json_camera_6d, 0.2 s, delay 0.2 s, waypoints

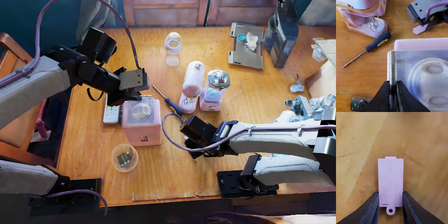R 96 122 732, -19 19 96, 86 -43 26, 25. L -95 -48 603, 59 28 75, 8 91 -40, 7. Camera 716, 4 -46 -89
{"right": {"position": [0.096, 0.122, 0.732], "rotation": [-0.465, -0.882, 0.079, 0.864, -0.433, 0.259], "gripper": 0.025}, "left": {"position": [-0.095, -0.048, 0.603], "rotation": [0.802, -0.299, -0.517, 0.078, 0.911, -0.405], "gripper": 0.007}}

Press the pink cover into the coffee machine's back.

{"right": {"position": [0.095, 0.122, 0.733], "rotation": [-0.461, -0.884, 0.072, 0.865, -0.430, 0.260], "gripper": 0.020}, "left": {"position": [-0.093, -0.059, 0.597], "rotation": [0.801, -0.304, -0.516, 0.085, 0.910, -0.405], "gripper": 0.000}}
